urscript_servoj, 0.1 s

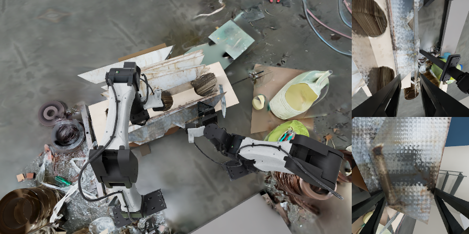R joints 43 73 9 31 35 -69, 273 -129 66, 89 4 -45, 45 1 89, 95. L joints -21 119 110 -95 4 68, 313 114 139, -25 1 -97, -97 -2 25, 40. Camera 81 58 892, 25 -9 -96, -36 -93 0
servoj([0.7441, 1.2759, 0.1620, 0.5328, 0.6130, -1.2025]) # right
rq_move(9) # right
servoj([-0.3700, 2.0691, 1.9130, -1.6527, 0.0768, 1.1866]) # left
rq_move(152) # left

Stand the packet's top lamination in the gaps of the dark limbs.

servoj([0.7594, 1.2584, 0.1654, 0.5487, 0.6664, -1.1891]) # right
rq_move(74) # right
servoj([-0.3658, 2.0974, 1.9020, -1.6467, 0.0944, 1.1955]) # left
rq_move(153) # left
